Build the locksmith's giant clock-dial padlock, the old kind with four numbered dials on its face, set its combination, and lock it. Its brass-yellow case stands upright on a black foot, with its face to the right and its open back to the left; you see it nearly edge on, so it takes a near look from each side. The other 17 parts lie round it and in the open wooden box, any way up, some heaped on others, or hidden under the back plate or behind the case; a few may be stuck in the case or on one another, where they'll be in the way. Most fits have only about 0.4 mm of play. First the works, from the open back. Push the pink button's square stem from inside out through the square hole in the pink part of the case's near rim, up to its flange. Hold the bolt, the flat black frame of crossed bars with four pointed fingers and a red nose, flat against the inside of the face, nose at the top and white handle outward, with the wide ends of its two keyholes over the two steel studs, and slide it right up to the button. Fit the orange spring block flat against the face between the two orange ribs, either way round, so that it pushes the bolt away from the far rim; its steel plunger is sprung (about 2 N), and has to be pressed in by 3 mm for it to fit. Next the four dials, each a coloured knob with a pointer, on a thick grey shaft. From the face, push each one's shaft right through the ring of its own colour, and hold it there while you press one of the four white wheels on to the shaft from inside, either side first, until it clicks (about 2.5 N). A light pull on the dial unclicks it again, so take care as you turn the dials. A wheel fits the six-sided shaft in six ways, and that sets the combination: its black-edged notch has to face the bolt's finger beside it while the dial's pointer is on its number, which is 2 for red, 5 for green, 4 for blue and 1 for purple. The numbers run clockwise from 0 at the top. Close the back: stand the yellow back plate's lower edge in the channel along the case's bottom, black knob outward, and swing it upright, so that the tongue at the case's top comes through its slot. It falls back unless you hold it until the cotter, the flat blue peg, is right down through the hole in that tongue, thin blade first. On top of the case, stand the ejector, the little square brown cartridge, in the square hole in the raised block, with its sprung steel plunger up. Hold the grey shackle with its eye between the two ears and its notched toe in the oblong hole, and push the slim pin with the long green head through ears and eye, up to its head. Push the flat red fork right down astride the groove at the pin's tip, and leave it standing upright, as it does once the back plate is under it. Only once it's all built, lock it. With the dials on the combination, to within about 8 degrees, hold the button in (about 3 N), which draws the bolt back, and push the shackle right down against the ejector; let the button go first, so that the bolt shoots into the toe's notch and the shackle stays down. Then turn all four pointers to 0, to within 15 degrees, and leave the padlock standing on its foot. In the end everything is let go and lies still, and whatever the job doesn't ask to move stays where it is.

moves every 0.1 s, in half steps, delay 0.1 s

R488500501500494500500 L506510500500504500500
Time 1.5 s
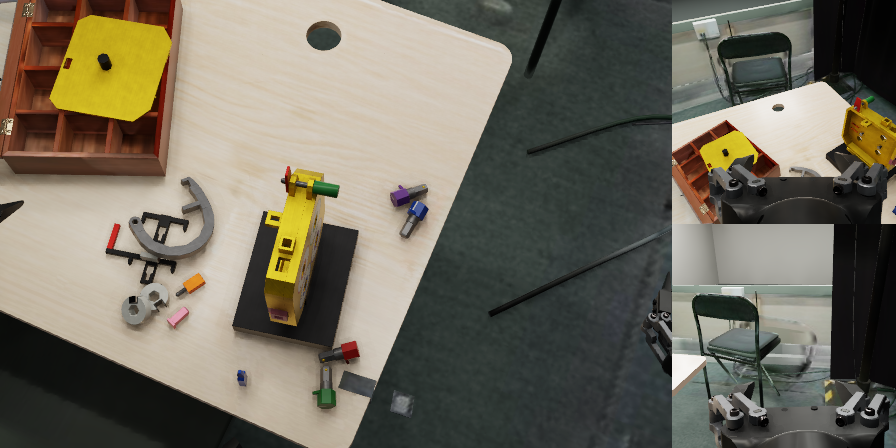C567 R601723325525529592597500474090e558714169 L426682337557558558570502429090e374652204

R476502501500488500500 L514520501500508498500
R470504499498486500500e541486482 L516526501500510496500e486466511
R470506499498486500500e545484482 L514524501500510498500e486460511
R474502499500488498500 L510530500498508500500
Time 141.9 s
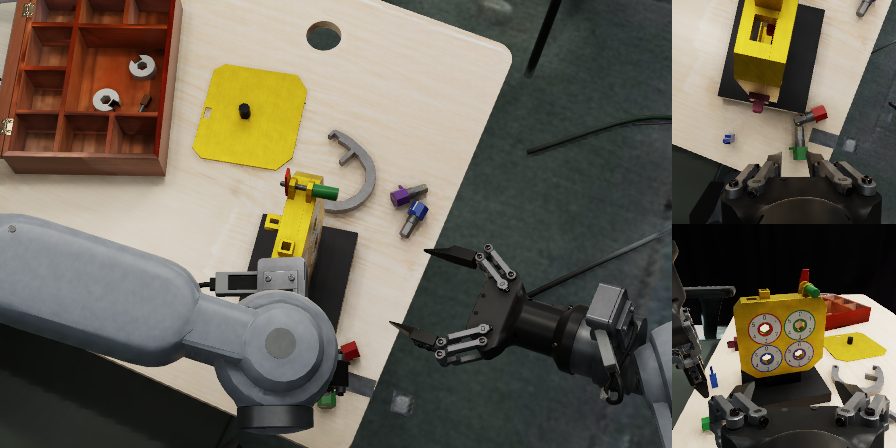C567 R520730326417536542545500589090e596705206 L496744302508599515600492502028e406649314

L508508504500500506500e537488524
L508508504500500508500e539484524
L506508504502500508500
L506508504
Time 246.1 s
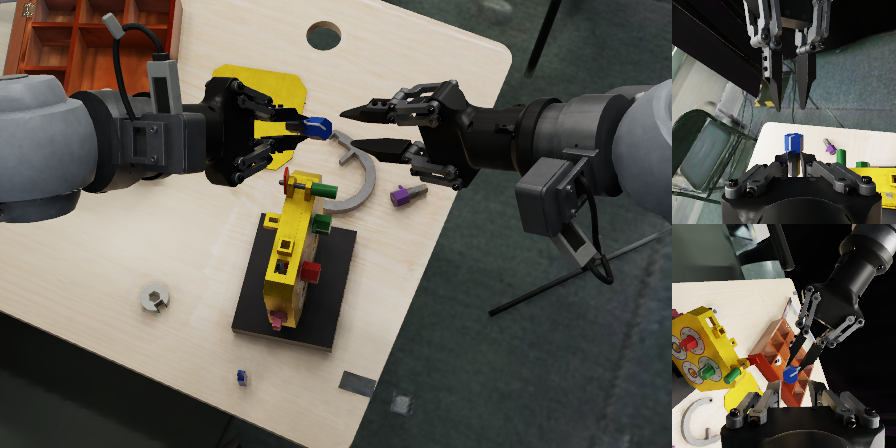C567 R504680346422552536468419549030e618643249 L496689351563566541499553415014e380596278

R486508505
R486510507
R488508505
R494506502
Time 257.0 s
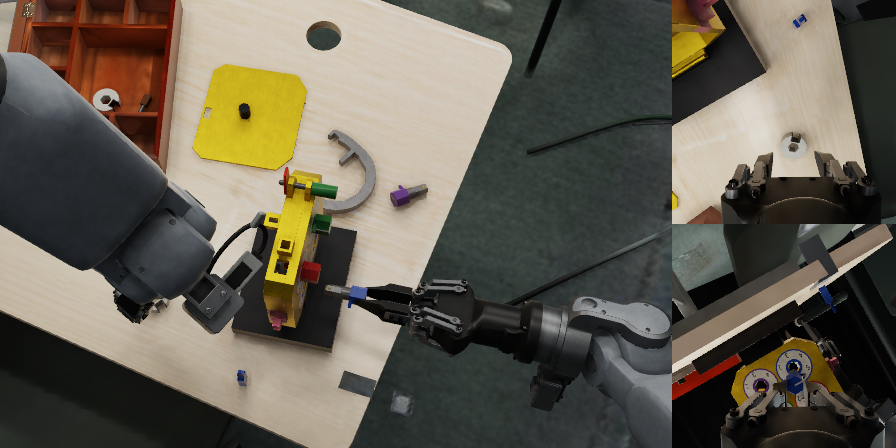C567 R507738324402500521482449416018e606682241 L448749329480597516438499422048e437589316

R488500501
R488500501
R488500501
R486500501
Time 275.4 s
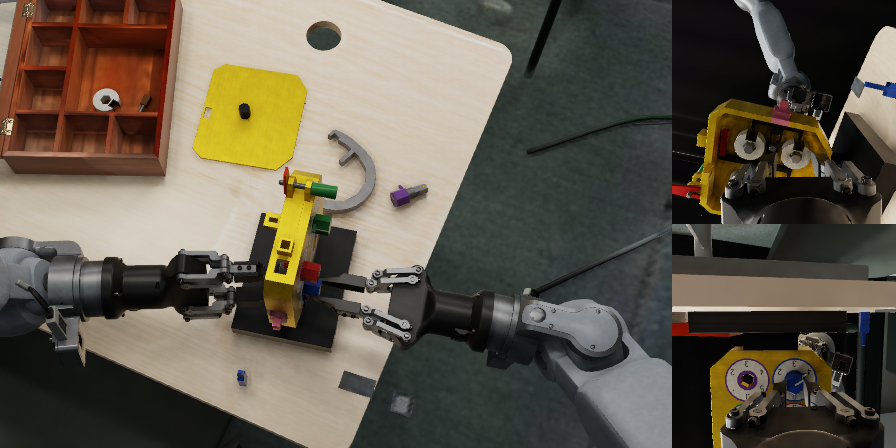C567 R494738327402500518482500402018e597692240 L489737328600506504495596474039e390649301

L486504503
L488504503
L492504502
L494504500
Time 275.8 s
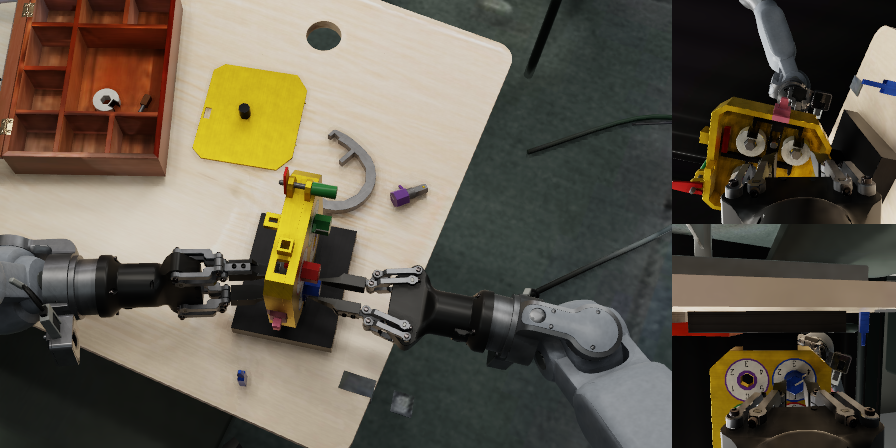C567 R494738327402499519481500402018e596694238 L487737329600506504495596474039e389649301

L496504500500500504484
L496504498500500502484
L498502498500500502488
L498504498
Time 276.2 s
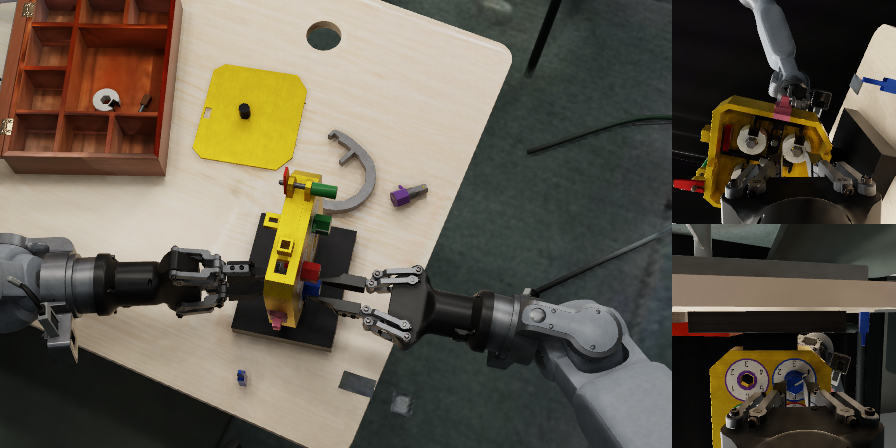C567 R494738327402499519481500402018e596694238 L487737329600506505495597474025e389649301

L498504498
L498504498
L498504498
L502506496
L504506496
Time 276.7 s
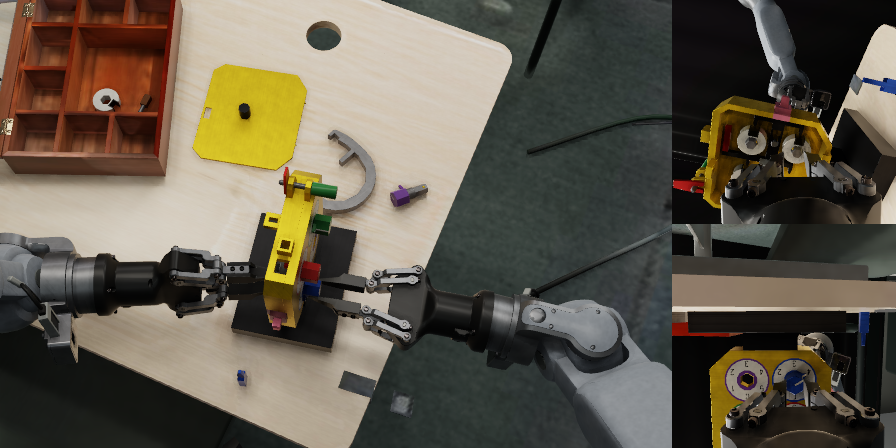C567 R494738327402499519481500402018e596694238 L487737329600507504494597474023e389648301

R498500500e488516491 L506502496
Re485518489 L508502496
L506502498
L504502498
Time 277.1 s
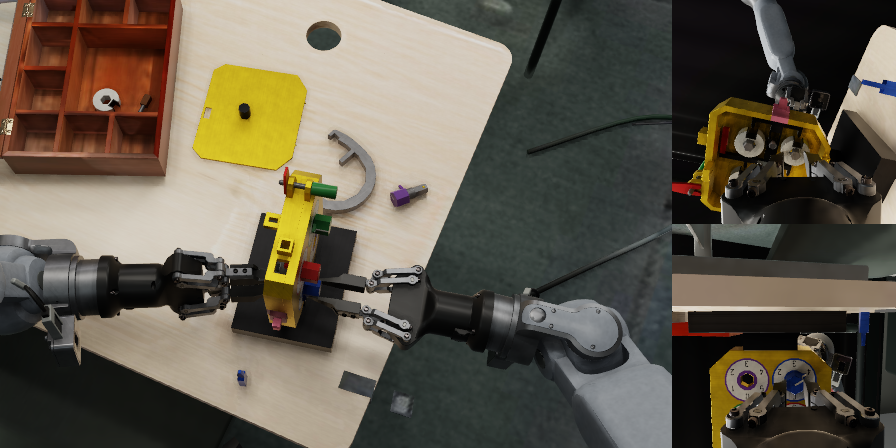C567 R494738327402499519481500402018e595696237 L488737329600507505494596474023e389648301

L504502498
L504502498
L504502498
hold
Le496506494
Le496506494
hold
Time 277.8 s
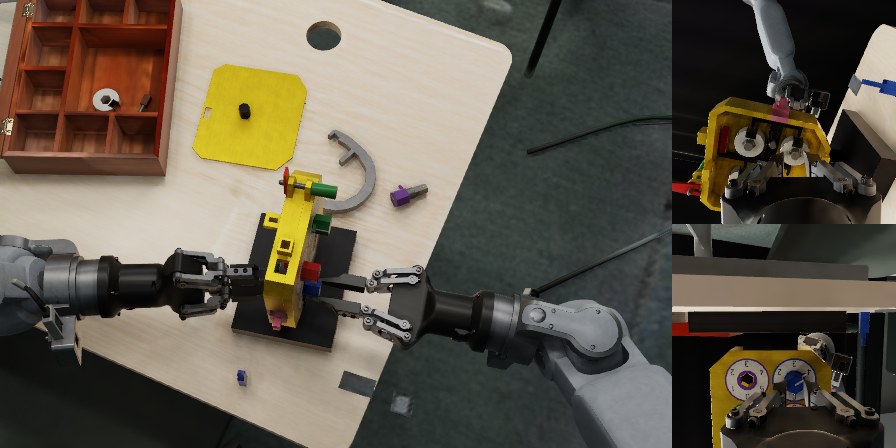C567 R495738327402499519481500402018e594696236 L488737329600507505494596474023e389649300

hold
hold
R498500500500500500514
R498500500500500500514
R498500500500500500512
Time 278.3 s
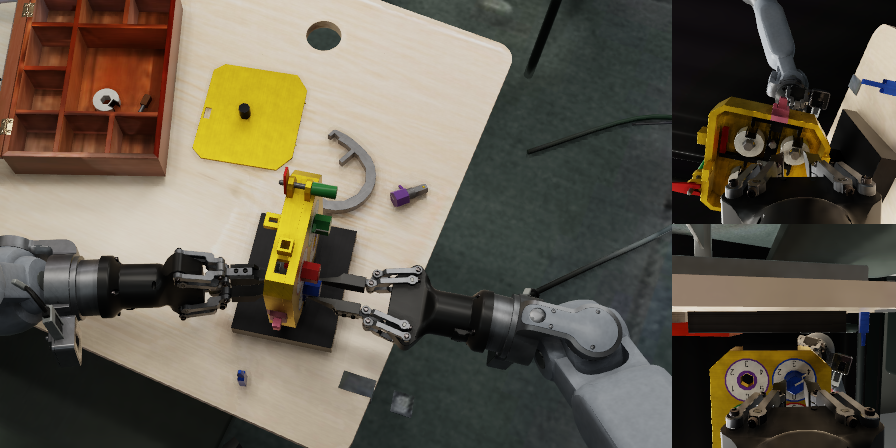C567 R494738326402499518482500402023e594696236 L488737329600507505494596474023e388649300

R506504504
R508506506
R508504504
R506502502
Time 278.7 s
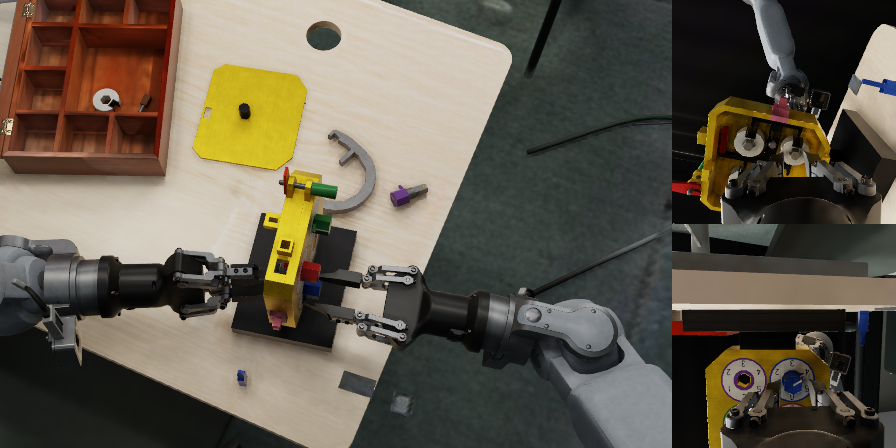C567 R493738326402499518482500402030e594696236 L488737329600507505494596474023e388649300

R528502497
R552502494
R570476493
R572446495
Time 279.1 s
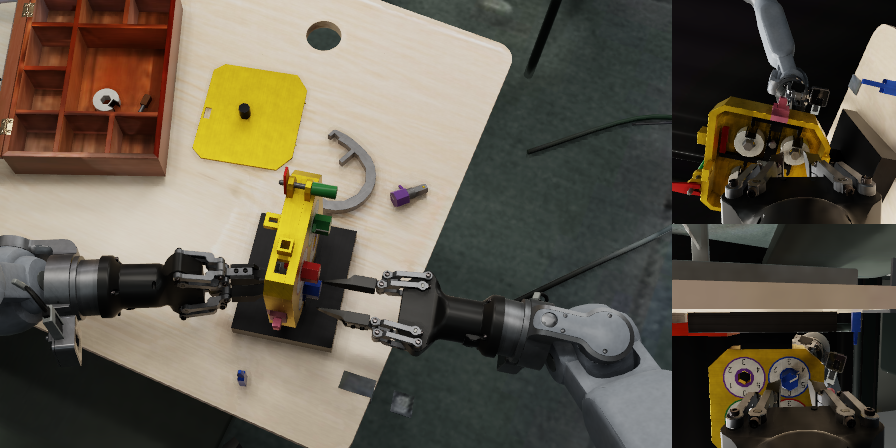C567 R499738324402499518482499402030e597695234 L488737329600507505494596474023e388649300

R570426493
R566426491e546472464
R566428489e542474464
R568428491
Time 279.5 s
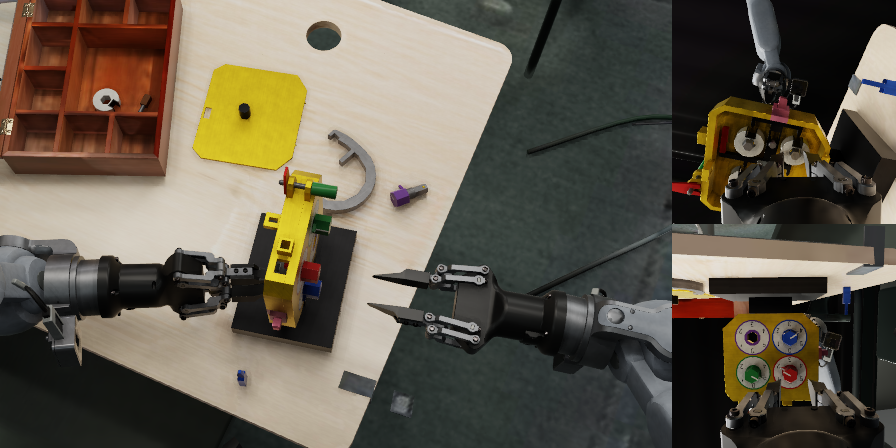C567 R513725322402499518482499402030e607689228 L488737329600507505494596474023e388649300

R542456494
R514482501
hold
hold
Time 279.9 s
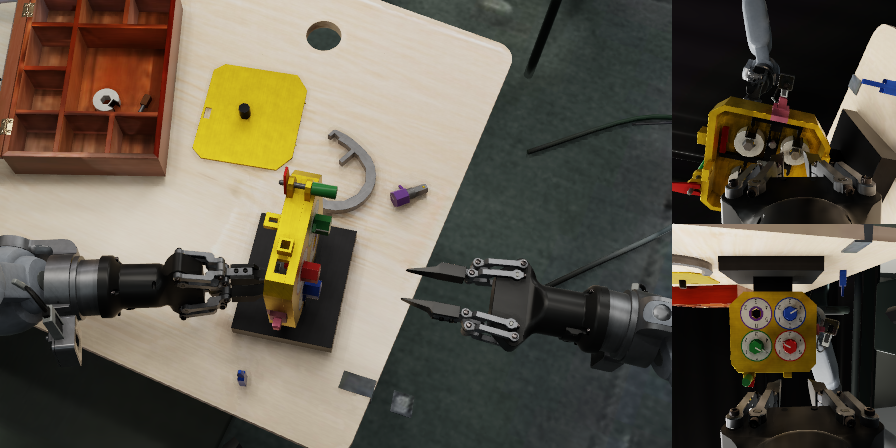C567 R519718321402499518482500402030e611686224 L488737329600507505494596474023e388649300

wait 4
L492500502
L480500507
L474500509
L479498519504504506500
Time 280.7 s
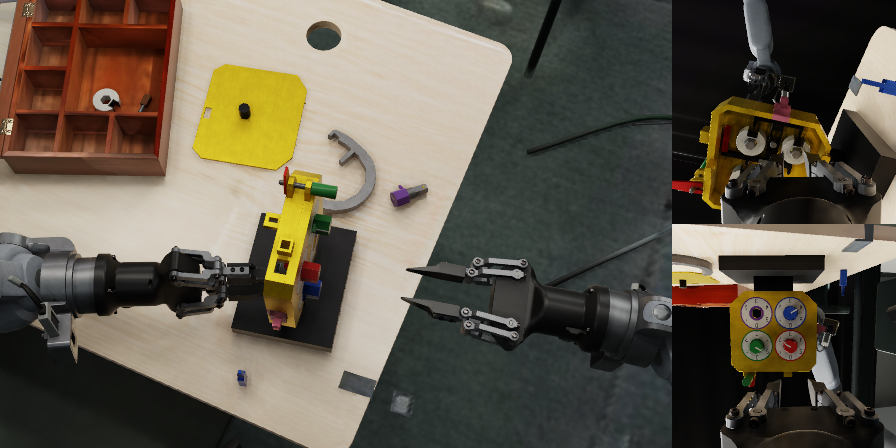C567 R519718321402499518482500402030e611686224 L486737329600507504494596474023e388649300

L487494523508508510500
L489488533511508512500
L493488532511508512500
L498488534513508511500
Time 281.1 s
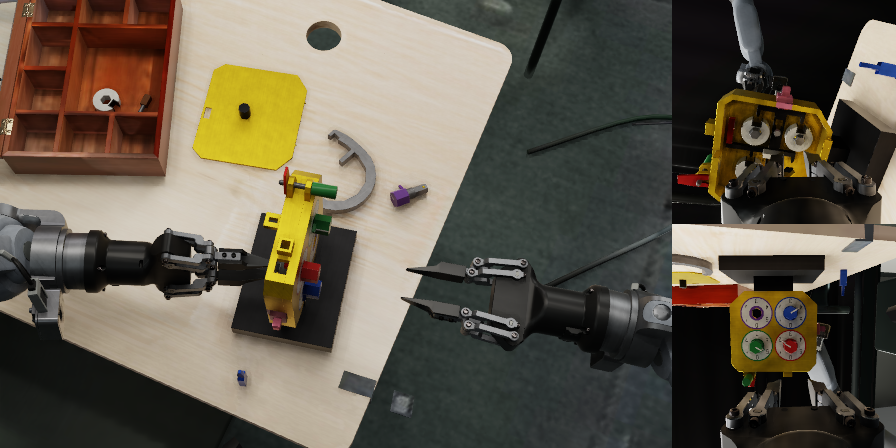C567 R519718321402499518482500402030e611686224 L484736333599513499487597479023e387646299

L499488532513510511500
L497488532513510511500
L497490524508504508500
L499492524508504510506
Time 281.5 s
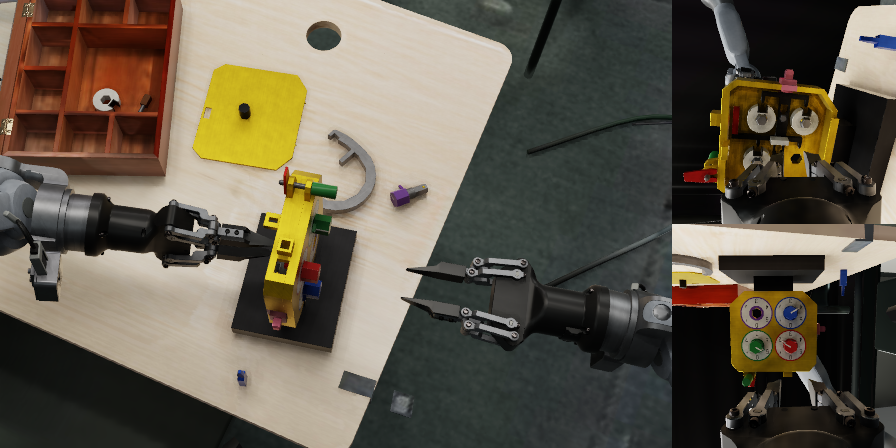C567 R519718321402499518482500402030e611686224 L484734338598521494478597488023e387643300

L499492524511508512506
L503484532513510511505
L499486532513510511500
L499490524508506508500
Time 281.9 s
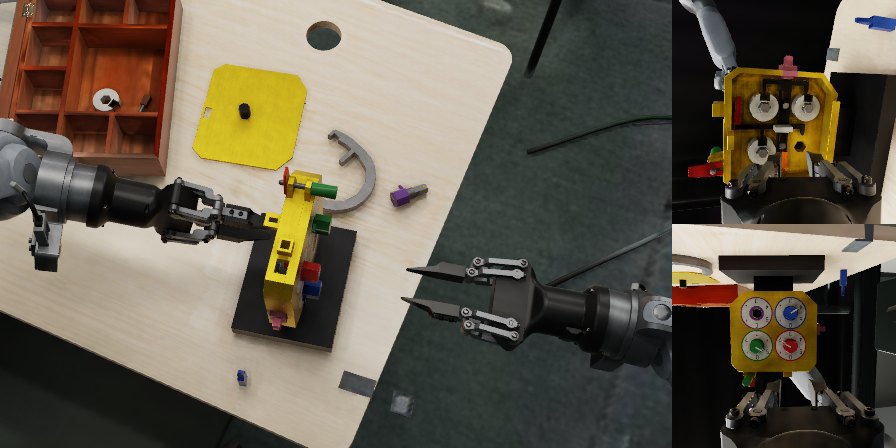C567 R519718321402499518482500402030e611686224 L485732343595529489470595496028e387640300

L499492524508506508500
L499494524509508512500
L501488532511508512500e513478515
L501486532513508511500e517476519
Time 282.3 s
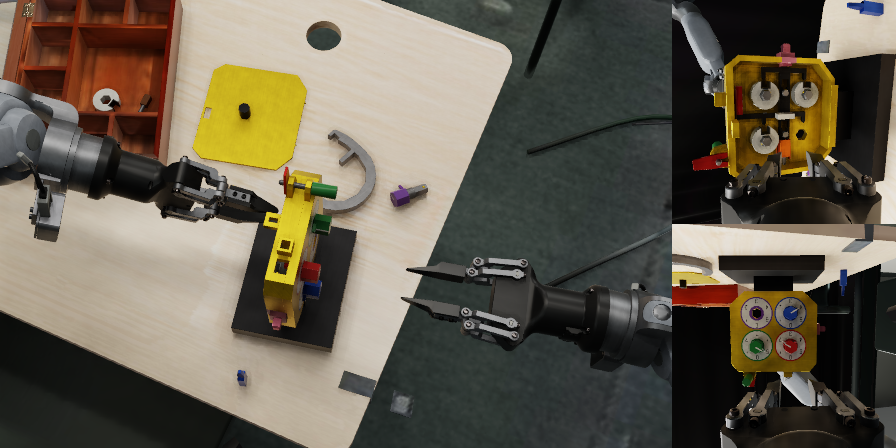C567 R519718321402499518482500402030e611686224 L485731347592536486464593504029e388638301

L499494520508506508500
L499494522508506508500
L497496524509508512500
L501488532513510513500
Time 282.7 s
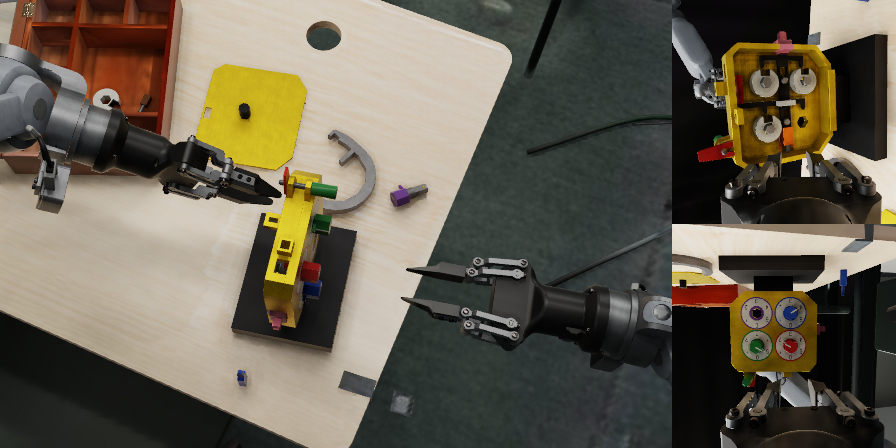C567 R519718321402499518482500402030e611686224 L485729351589543484459590512029e390635304

L503488532513510513500
L501490524508506508500e521476519
L503492524508506508500e525472521
L499498524509508512500
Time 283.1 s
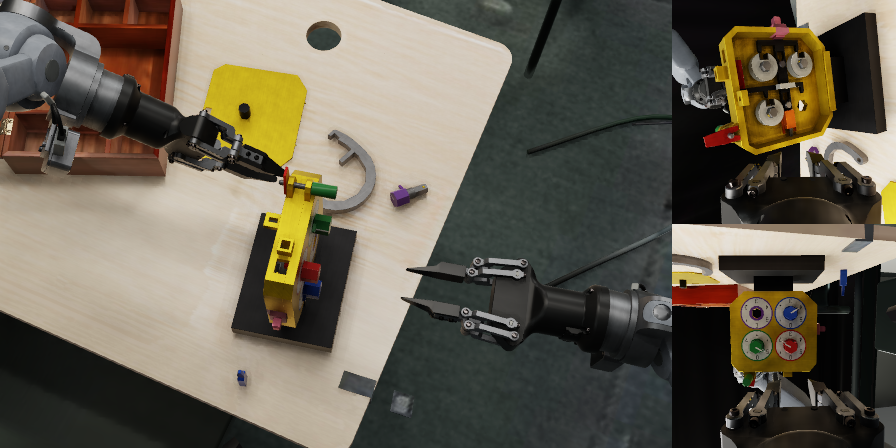C567 R519718321402499518482500402030e611686224 L486727356584550481453586521029e393631307

L503492530511510512500
L503494530513510513500
L501496522508504510500e527472517
L507496520506506508500e533466521
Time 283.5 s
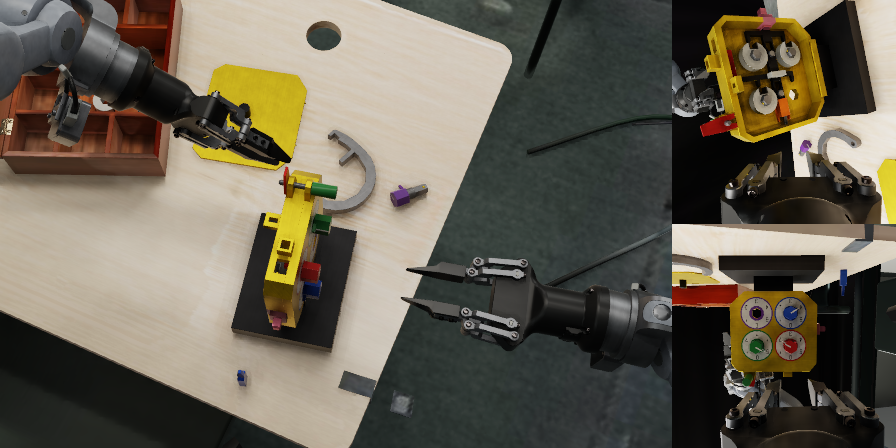C567 R519718321402499518482500402030e611686224 L488726361579558480449580530029e398627310

L505502520509508512500
L513498527513510513500
L511498528511510512500e541470522
L515500523511510512500e547466524
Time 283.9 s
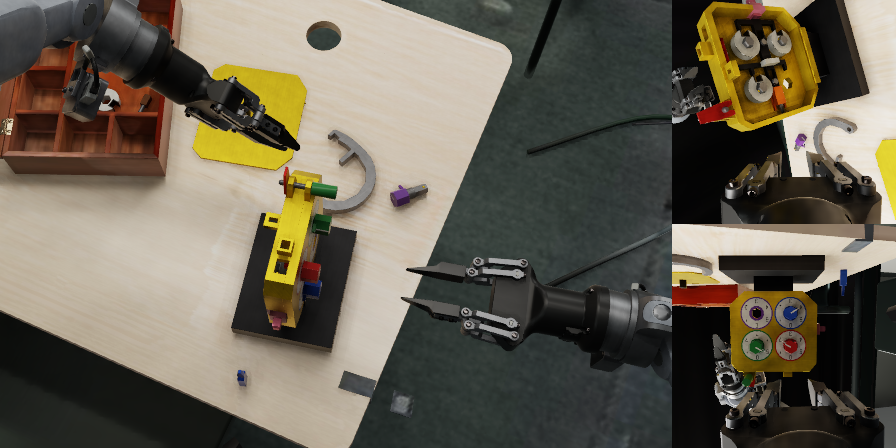C567 R519718321402499518482500402030e611686224 L490725365573565479445574538029e404622314

L515506519513508513500
L519506517513508513500
L521504513511510512500e547472518
L522508509511510512500e553468518
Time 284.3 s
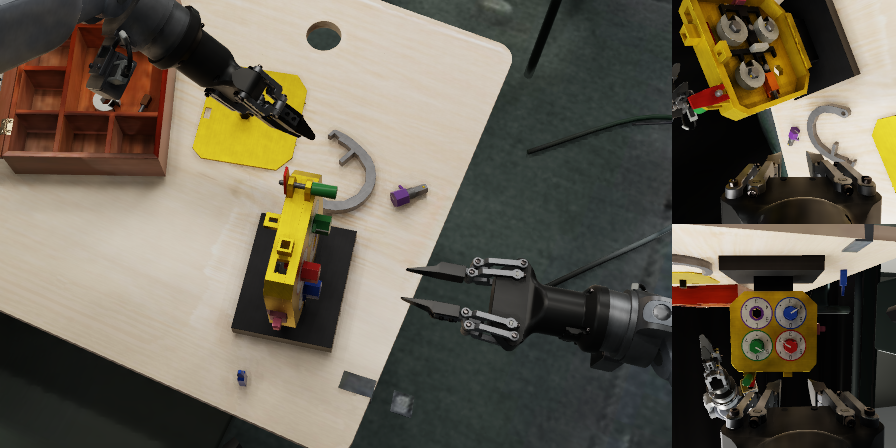C567 R519718321402499518482500402030e611686224 L494726368566572480442566548029e412617318

L518512507511510514500
L518516503511510514500
L524514503511510514500
L524514499511510512500e550472510
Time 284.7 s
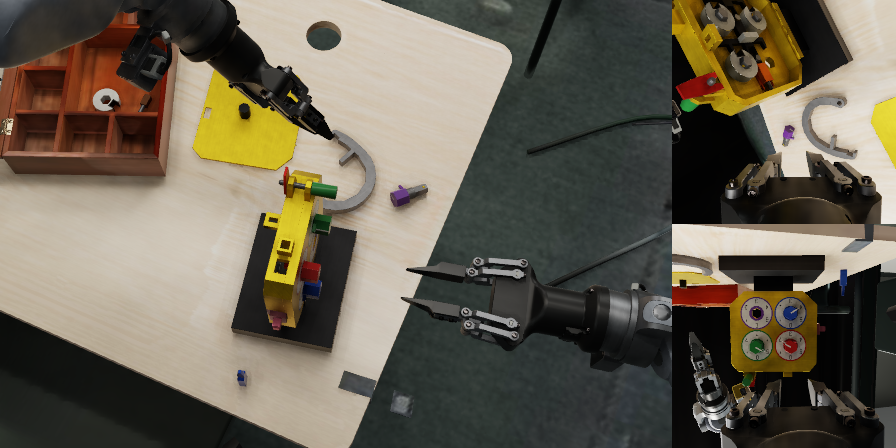C567 R519718321402499518482500402030e611686224 L499728370558579482440557557029e421612321

L526512497511510512500e554468510
L516518493511510516500
L520516495511510514500
L516510495506508508500
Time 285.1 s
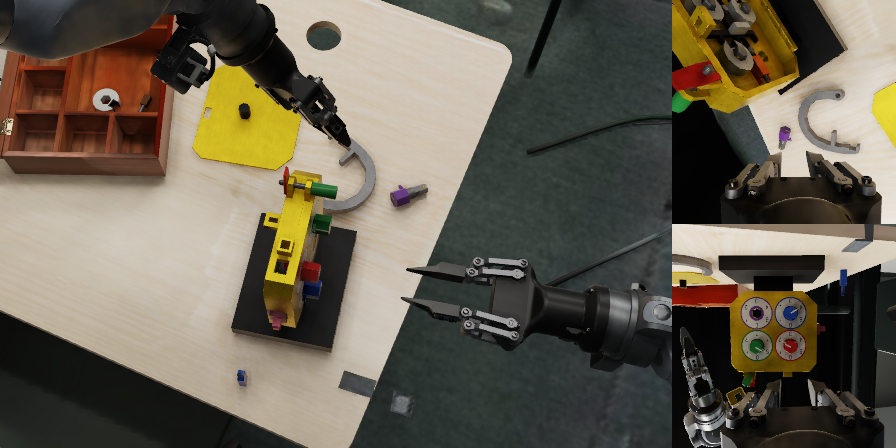C567 R519718321402499518482500402030e611686224 L504731369549586484440547565029e430608323

L516510495506508508500e540482502
L516514497510508510500e548476502
L520516493513510511500
L518518491511510514500
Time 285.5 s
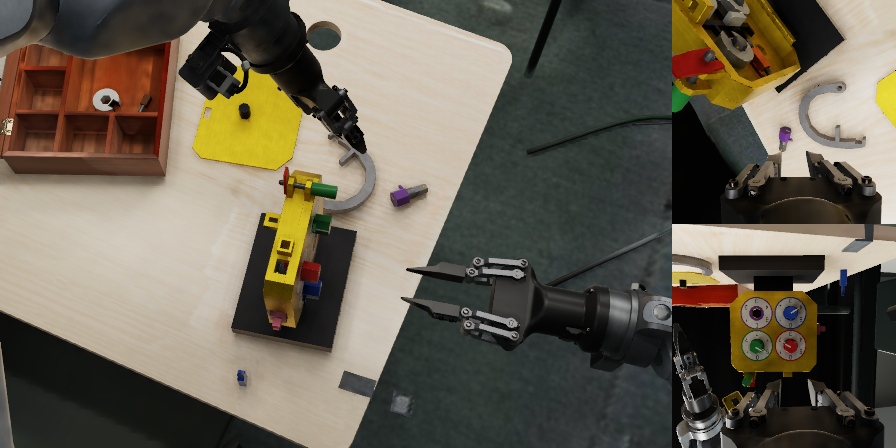C567 R519718321402499518482500402030e611686224 L508733369543589487441539571029e438605323

L514512493506506510500
L516508493506508508500
L516512495508508510500e546486498
L524516493511510512500e558484497
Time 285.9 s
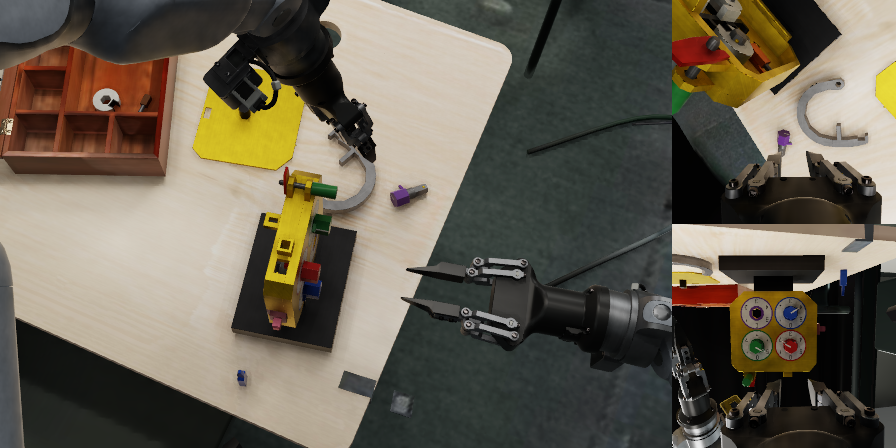C567 R519718321402499518482500402030e611686224 L511736367536593490443530576029e444603323

L520518493511510514500
L510512496506506508500
L514510495506508508500
L516514497511508512500
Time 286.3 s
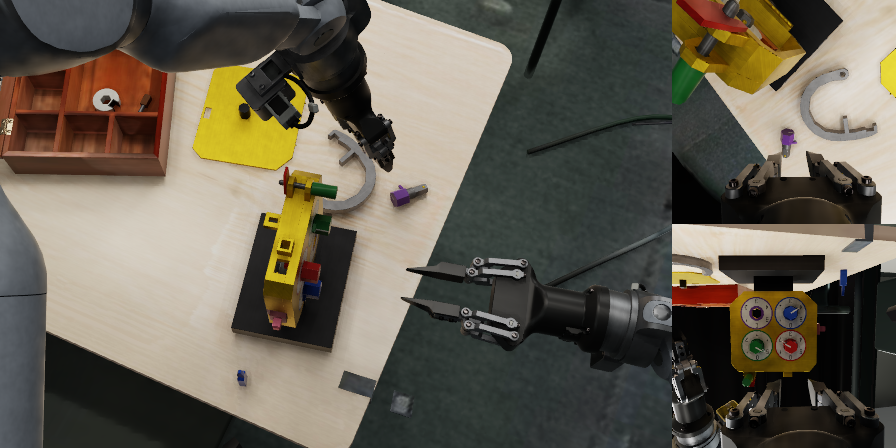C567 R519718321402499518482500402031e611686224 L515739367529595494446521581029e453601323

L524516491511510512500
L520516491508510510500
L514514495506508508500
L512514495506506508500
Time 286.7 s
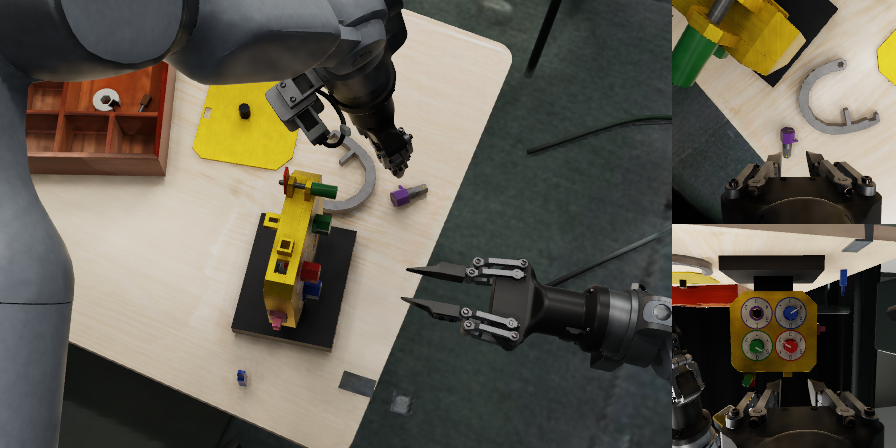C567 R519718321402499518482500402031e611686224 L519741366522598499450512586029e460600322

L510514498506506508500
L512514493504506506500
L510514496504504506500
L508512500506504506500
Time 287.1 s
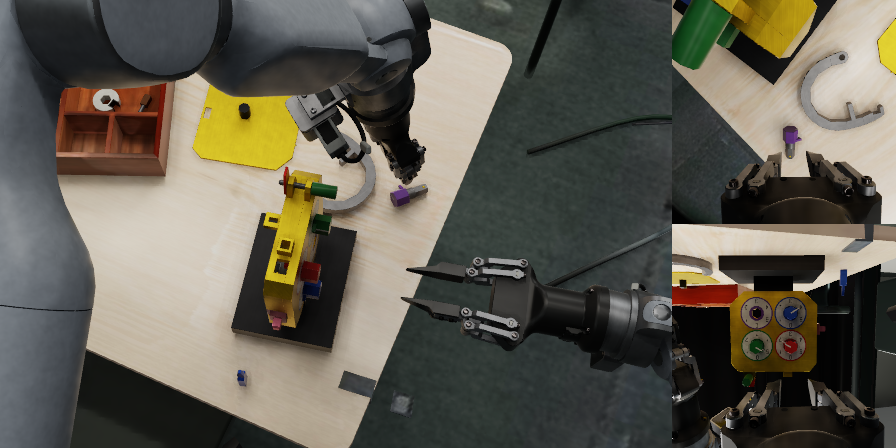C567 R519718321402499518482500402031e611686224 L521744365517599503454505588029e465601322

L508510498504504506500
L506510498502504504500e500512504
L506508500502502504500e494512506
L504508502
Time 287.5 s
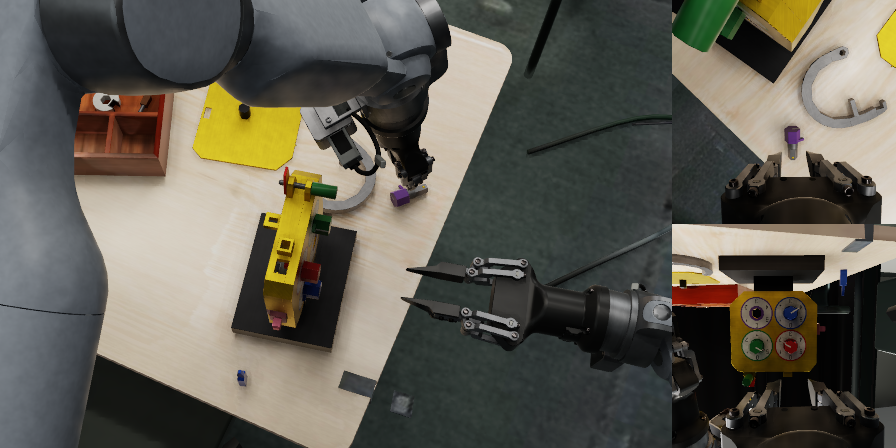C567 R519718321402499518482500402031e611686224 L523746364514599505456502590029e467602322

L504508502
L500510504
L502510504
L502510504
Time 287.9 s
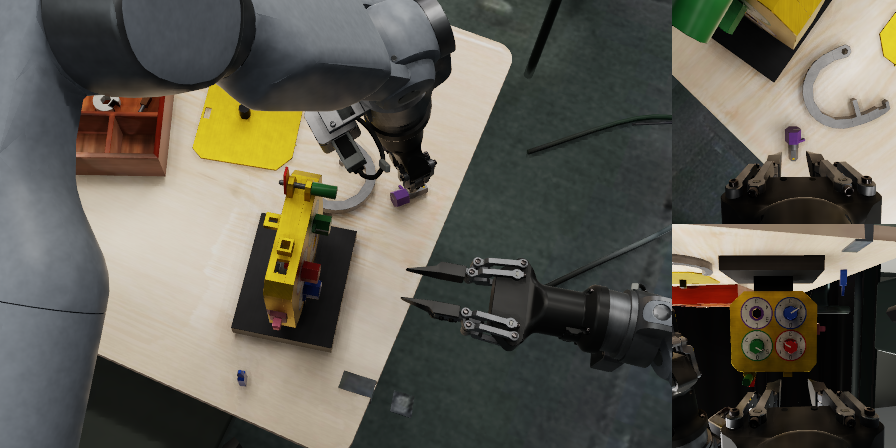C567 R519718321402499518482500402031e611686224 L523747364513599505456501590029e467604322

L502510504e490514506
L502510504e490514506
L502510502
L502510504
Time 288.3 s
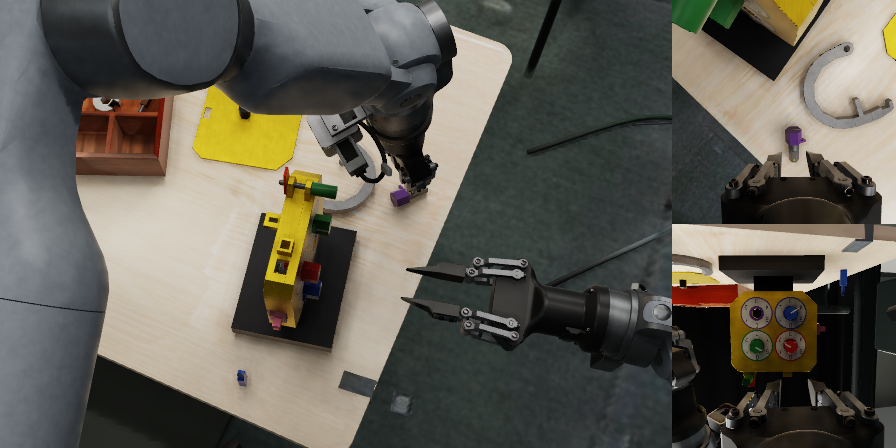C567 R519718321402499518482500402031e611686224 L524749364513599505456501590029e466606323

L500506504
L500504504
hold
hold
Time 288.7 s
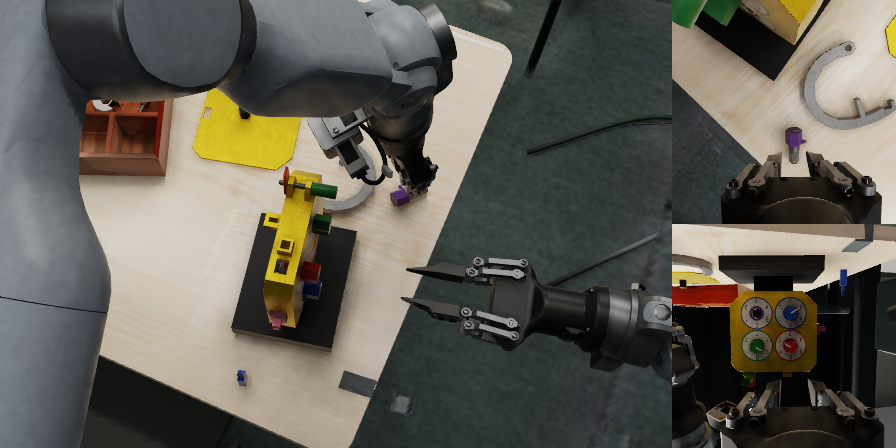C567 R519718321402499518482500402031e611686224 L524750365513599505456501590029e466607323

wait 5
L500506500
L502512500
L502514500
L502512502
L502510502500502498500
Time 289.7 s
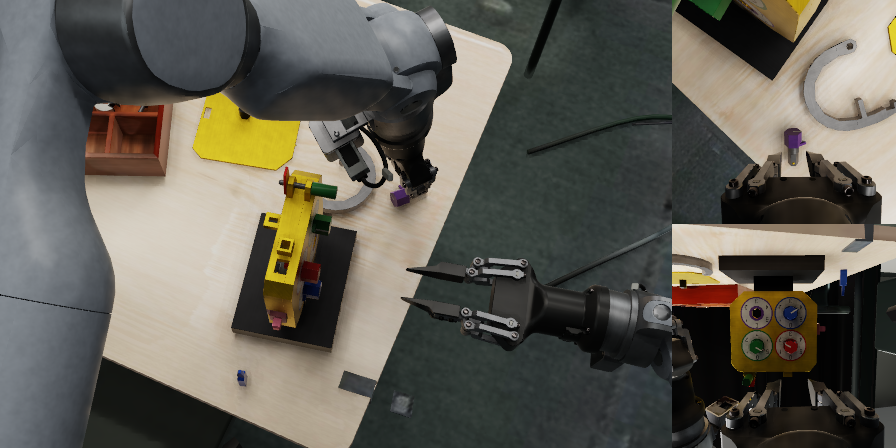C567 R519718321402499518482500402031e611686224 L524753365513599505456501590029e467609324

L502510500e492514504
L500508498
L500508500
L500508500
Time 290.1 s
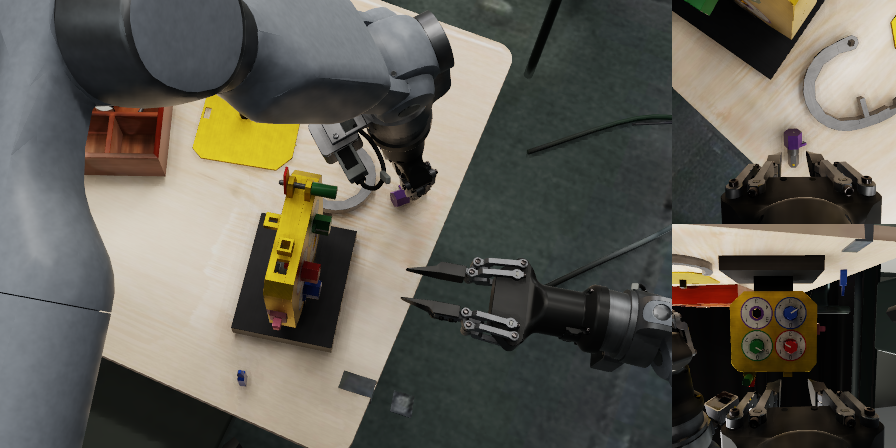C567 R519718321402499518482500402031e611686224 L525754365514599505457501590029e466611325

L500510500
L502510500
L502510500
L502510500
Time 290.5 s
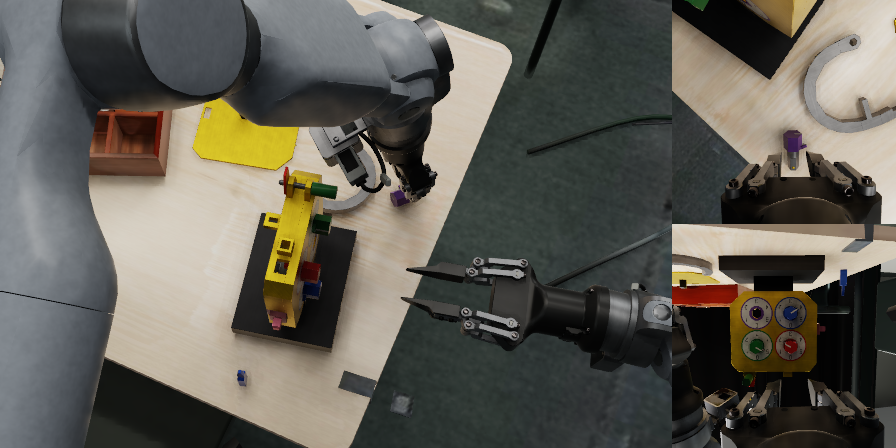C567 R519718321402499518482500402031e611686224 L525756365514599505456502590029e467612325

L502510500
L502510502
L502506502e492512504
Le492508502
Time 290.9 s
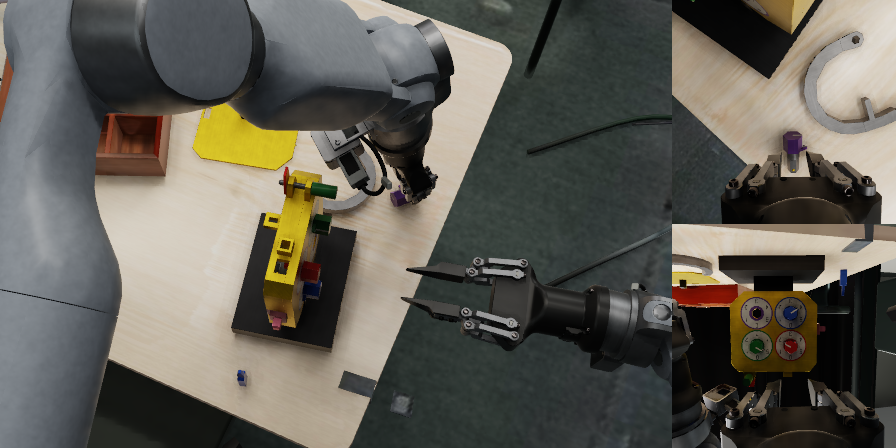C567 R519718321402499518482500402031e611686224 L525758365514599505457501590029e467614325

hold
L498500498498500500471
L498500498498500500471
L498500500500500500481
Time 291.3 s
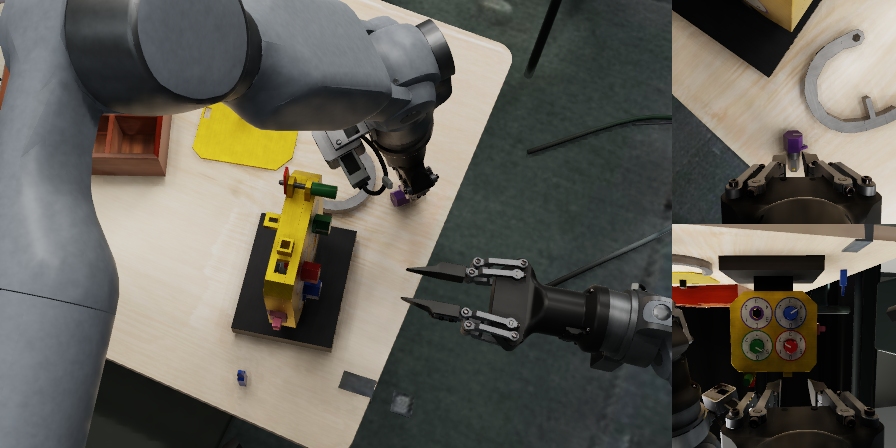C567 R519718321402499518482500402031e611686224 L525758365514599505457502590016e466615325

L498500500500498500486
L498500498500498500486
L498500496500500500486
L500500496
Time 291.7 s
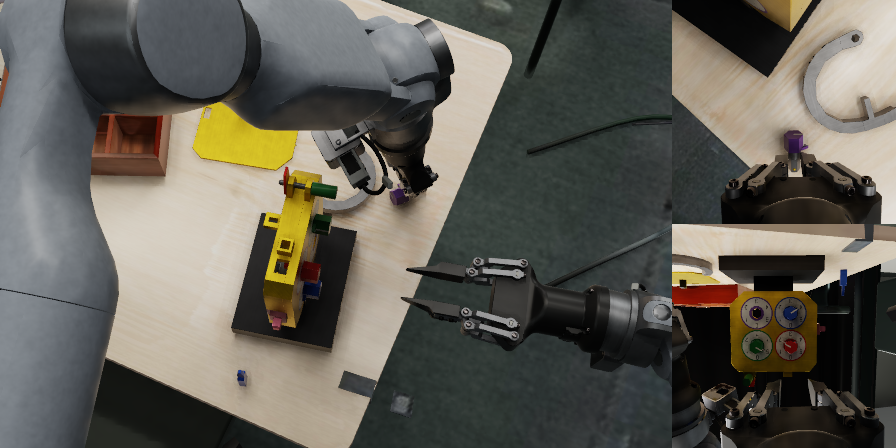C567 R519718321402499518482500402031e612686224 L525758366514599505456501590014e466615325

hold
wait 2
R502502504494508502500 L498488498
R502502508488516505500 L498476498
R500504504486518505500 L500470500
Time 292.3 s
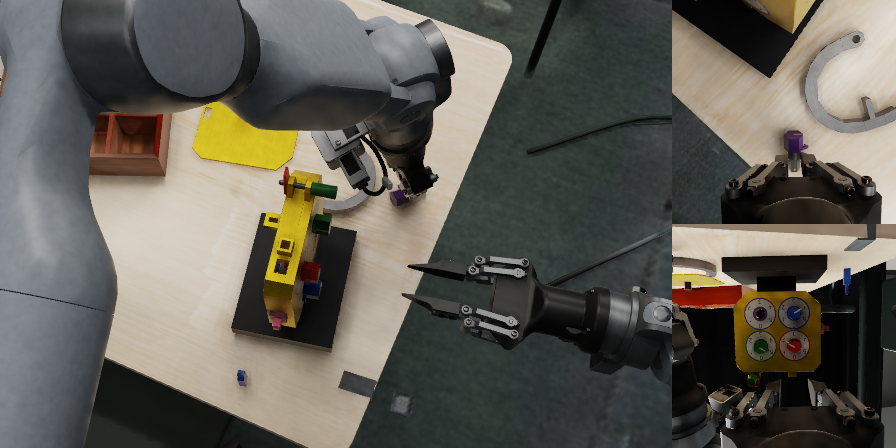C567 R520718322403499523477497403031e612686223 L525757365514599505457501590014e466614325

R498500500492512502500 L500478498
R500498502488516505500 L498480490498490502490
R502500510482526507500 L495478486496480506490
R500504506478530507500 L499478482496472508490
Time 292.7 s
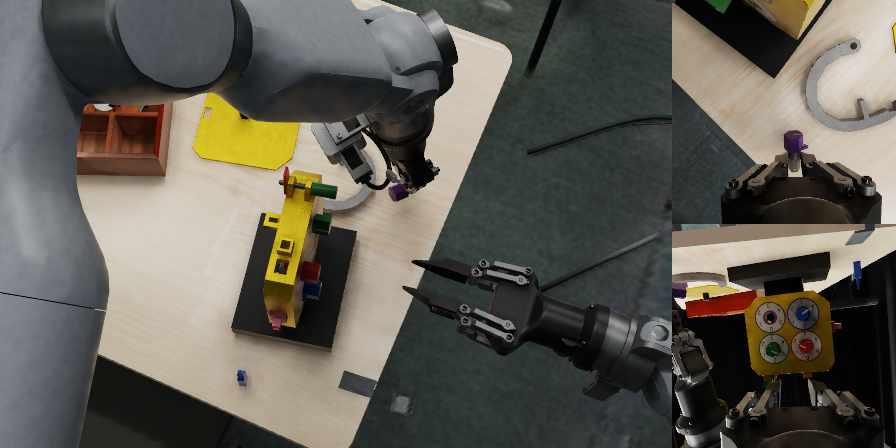C567 R521719325407499536464487408031e614686216 L524752365512599505452501588014e465610325

R496502504478530507500 L499480480496468508490
R496498506480528507500 L497482474496466508490
R496500506480528509500 L495484476496466510490
R498500506480530509500 L497484474494466510490
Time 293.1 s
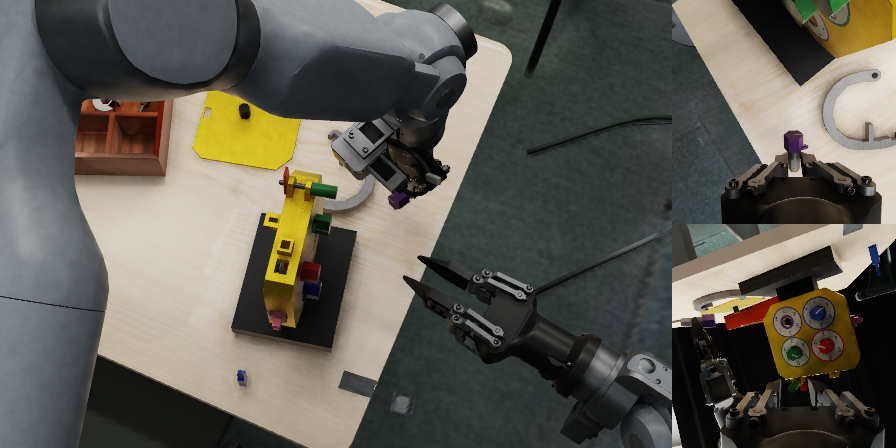C567 R521721327417503556445472421031e615686206 L523749361505600505431500573014e466607323

R498502504478530507500 L497486474496466510490
R496498506480528507500e503496476 L495486476496466510490
R496496508480528507500 L493486476496466510490e492502502
R496502504478528507500 L493484482498466510490e482508507
